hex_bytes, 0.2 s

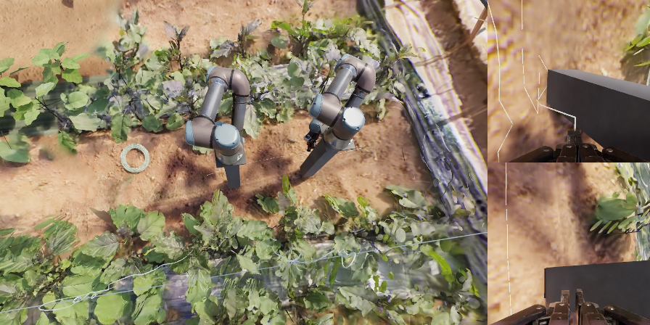R -95 1796 587, 25 81 -54, 7 -57 -82, 9. L 493 1797 665, -12 81 -57, 19 -54 -82, 1. Camera 2102, 0 95 30, 100 0 0

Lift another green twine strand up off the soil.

800800800800800800E4F9409106458637557C8FF4
